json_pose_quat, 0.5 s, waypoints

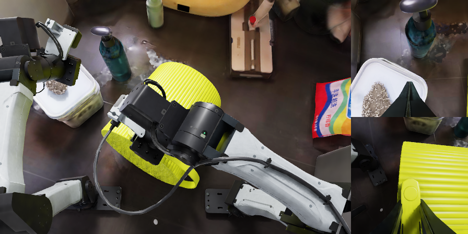R 127 40 284, 15 48 -86, 89 -45 -9, 21. L 338 241 239, 57 -15 -81, -33 -94 -6, 0. Camera -13 -40 835, 33 1 -94, 2 -100 0
{"right": {"position": [0.127, 0.040, 0.284], "rotation": [0.172, -0.829, -0.495, -0.196], "gripper": 0.021}, "left": {"position": [0.338, 0.241, 0.239], "rotation": [0.025, 0.935, -0.168, 0.310], "gripper": 0.000}}

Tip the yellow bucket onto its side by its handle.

{"right": {"position": [0.118, 0.044, 0.281], "rotation": [0.188, -0.822, -0.508, -0.178], "gripper": 0.015}, "left": {"position": [0.313, 0.350, 0.252], "rotation": [-0.071, 0.904, 0.162, 0.389]}}
